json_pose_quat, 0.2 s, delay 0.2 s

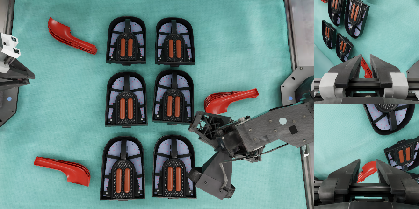R -116 -156 135, 8 5 -100, 44 89 8, 30. L -1 263 217, 0 -58 -82, -45 73 -51, 15. Camera -192 -10 791, 23 -1 -97, 1 -100 1
{"right": {"position": [-0.116, -0.156, 0.135], "rotation": [0.032, 0.228, 0.973, 0.033], "gripper": 0.030}, "left": {"position": [-0.001, 0.263, 0.217], "rotation": [0.073, 0.221, -0.927, 0.295], "gripper": 0.015}}

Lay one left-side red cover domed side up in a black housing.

{"right": {"position": [-0.044, -0.207, 0.151], "rotation": [0.063, 0.485, 0.868, 0.082], "gripper": 0.047}, "left": {"position": [-0.002, 0.263, 0.217]}}
